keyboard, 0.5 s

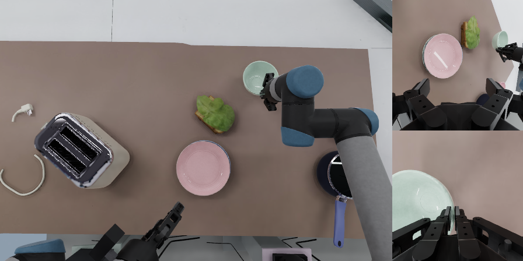R 254 761 248, -2 98 21, 9 21 -97, 6. L -57 543 -124, 38 80 46, 55 -60 58, 85. Camera 875, 1 99 15, 100 -1 0

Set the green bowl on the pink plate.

R> a65 r30 s113 q39 x6
